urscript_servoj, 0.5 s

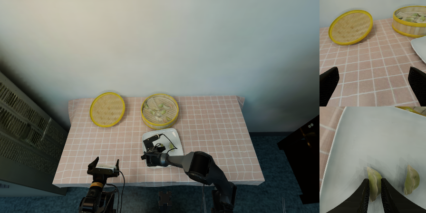R joints 66 120 -73 -42 43 74, 259 50 29, 48 0 -88, 33 -93 18, 16. L joints -5 -1 1 1 25 3, 171 283 139, 92 -5 -38, -10 -99 -11, 99. Camera -90 0 1005, 57 1 -82, -2 -100 -2
servoj([1.1551, 2.0871, -1.2827, -0.7272, 0.7570, 1.2899]) # right
rq_move(213) # right
servoj([-0.0934, -0.0206, 0.0172, 0.0147, 0.4440, 0.0561]) # left
rq_move(0) # left

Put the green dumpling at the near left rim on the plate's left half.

servoj([1.1552, 2.0865, -1.2842, -0.7272, 0.7627, 1.2899]) # right
rq_move(163) # right
